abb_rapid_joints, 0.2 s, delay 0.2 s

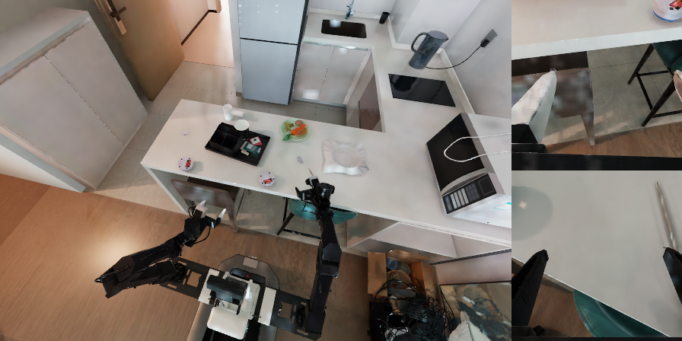R joints 8 131 -104 9 18 -12, 565 -201 78, 73 42 -54, 50 -87 1, 101. L joints -33 81 -29 -29 25 -12, 306 206 127, 95 -12 -29, -12 -99 1, 101. Camera 26 -81 1023, 51 14 -85, 28 -96 0
T_ROB_R: MoveAbsJ [7.7,131.5,-104.2,9.1,18.2,-12.3], vmax, fine, tool0;
T_ROB_R: g_MoveTo 100.8;
T_ROB_L: MoveAbsJ [-33.5,80.8,-29.0,-29.0,24.7,-11.6], vmax, fine, tool0;
T_ROB_L: g_MoveTo 101.0;

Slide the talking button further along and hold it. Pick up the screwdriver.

T_ROB_R: MoveAbsJ [-0.3,133.8,-112.8,22.2,26.3,-21.1], vmax, fine, tool0;
T_ROB_R: g_MoveTo 101.0;
T_ROB_L: MoveAbsJ [-36.2,91.2,-38.3,-29.5,23.6,-11.5], vmax, fine, tool0;
